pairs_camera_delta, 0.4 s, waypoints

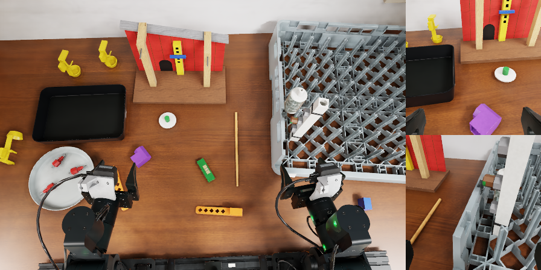R 243 76 669, -17 -79 59, 98 -16 7, 95. L -207 78 665, 8 -80 60, 100 8 -3, 76. Camera 792, 0 -36 -93

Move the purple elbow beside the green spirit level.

R: position x=+37 y=+7 z=-14 rotation rx=-10.3 ry=-3.7 rz=+17.3 | L: position x=+7 y=-13 z=+7 rotation rx=-11.9 ry=-4.7 rz=+10.1 grip=-1
